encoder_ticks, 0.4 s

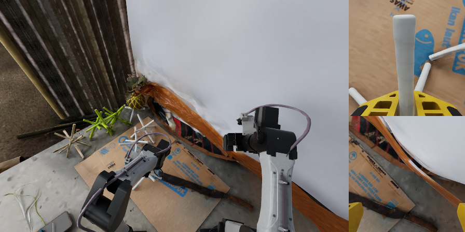R joints -13 77 99 -83 -5 -10, 278 -260 318, 49 -3 -87, -2 -100 2, 94. L joints -28 95 61 -57 -35 -101, 287 166 88, 25 53 -81, 94 -33 8, 10. Camera -57 23 887, 64 -4 -77, -3 -100 3
1903,2921,3169,1107,1996,1929,94,1725,3131,2739,1394,1648,897,10

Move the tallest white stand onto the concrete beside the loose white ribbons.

1903,2921,3169,1107,1996,1929,94,1720,3078,2827,1265,1651,891,0
